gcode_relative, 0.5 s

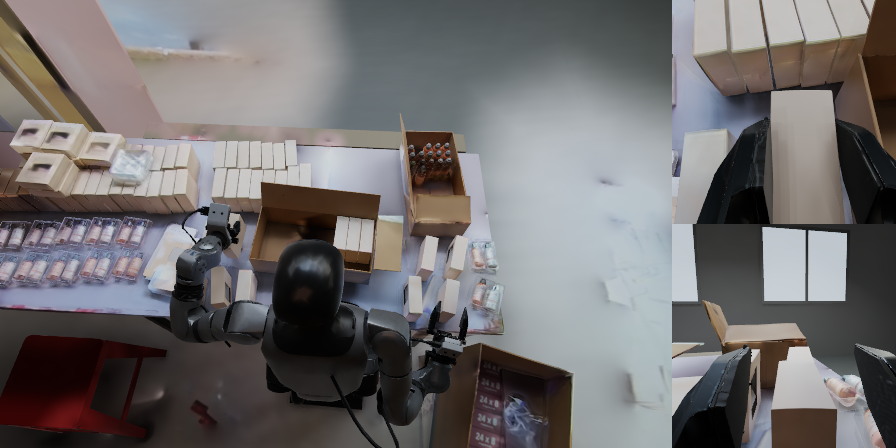R 105 -320 124, 91 -17 38, -18 -98 0, 57. L 296 268 139, 81 -4 -58, -7 -100 -3, 33. Camera -167 -37 1058, 46 2 -89, 7 -100 1

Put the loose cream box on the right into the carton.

T1 G91 G1 X0.0 Y0.0 Z0.0 A0.0 B0.0 C0.0 S55.7
T2 G91 G1 X9.6 Y-48.4 Z71.4 A-1.1 B-9.9 C-2.3 S0.0
